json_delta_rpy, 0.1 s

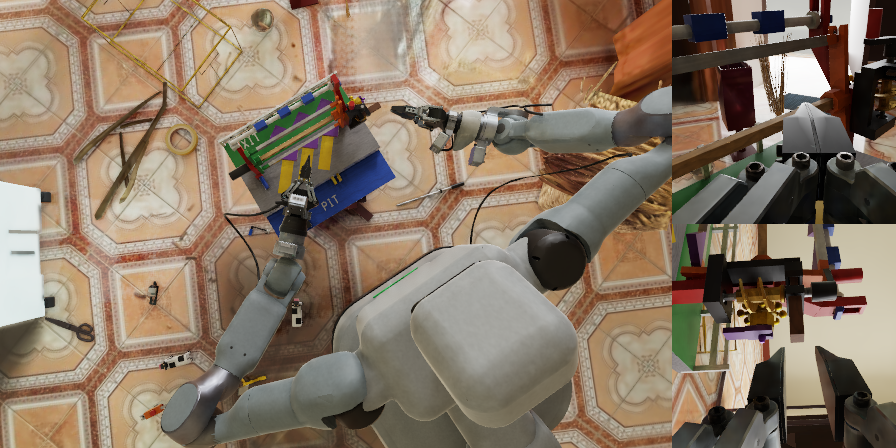R 424 -222 449, 73 68 -1, 1 0 100, 19. L 440 24 462, 70 -71 1, -71 -70 -1, 0. Camera 223 91 1533, 4 -3 -100, -56 -83 0

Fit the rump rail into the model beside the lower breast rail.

{"right": {"grip": 0.18}, "left": {"position": {"x": 2.6, "y": 11.4, "z": -9.5}}}
